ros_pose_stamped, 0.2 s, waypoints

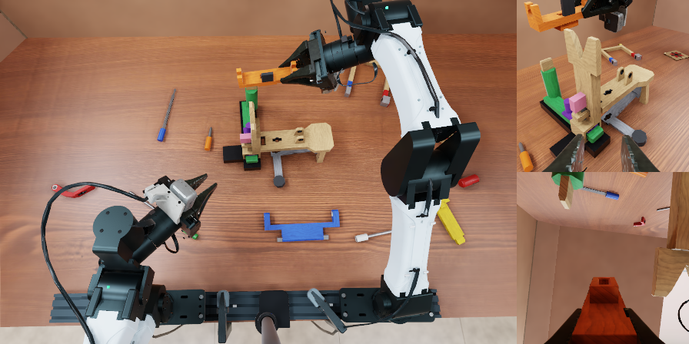R 460 -31 224, -5 90 -44, -99 -10 -10, 28. L 232 127 198, 71 -68 -20, -69 -72 -2, 25. Camera 62 30 787, 31 0 -95, -1 -100 0
right_pose: {position: {x: 0.4604, y: -0.0306, z: 0.2239}, orientation: {x: -0.647, y: 0.548, z: 0.365, w: 0.385}}
right_gripper: {position: 0.0278}
left_pose: {position: {x: 0.2320, y: 0.1270, z: 0.1983}, orientation: {x: 0.715, y: -0.296, z: 0.590, w: 0.229}}
left_gripper: {position: 0.0251}

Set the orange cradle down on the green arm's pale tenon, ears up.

right_pose: {position: {x: 0.4942, y: -0.0071, z: 0.1846}, orientation: {x: -0.615, y: 0.570, z: 0.397, w: 0.374}}
right_gripper: {position: 0.0157}
left_pose: {position: {x: 0.2311, y: 0.1263, z: 0.1993}, orientation: {x: 0.713, y: -0.298, z: 0.590, w: 0.231}}
left_gripper: {position: 0.0258}
